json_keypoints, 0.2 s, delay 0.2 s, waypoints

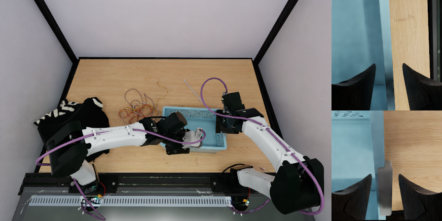R 225 -272 73, 39 -5 -92, -7 -100 2, 44. L 140 -70 82, -2 -63 -78, -99 10 -5, 44. Camera -119 -3 849, 50 0 -86, 0 -100 0
{"right": {"points": [178.4, -266.6, 183.5, 227.2, -240.2, 72.4, 222.6, -304.4, 73.7]}, "left": {"points": [142.5, 5.7, 175.5, 108.0, -66.6, 80.6, 171.7, -73.1, 84.1]}}

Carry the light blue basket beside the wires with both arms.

{"right": {"points": [169.4, -265.8, 205.4, 214.4, -236.6, 93.2, 209.4, -301.3, 93.1]}, "left": {"points": [137.1, 18.8, 183.8, 98.3, -45.3, 84.6, 162.7, -51.0, 84.2]}}
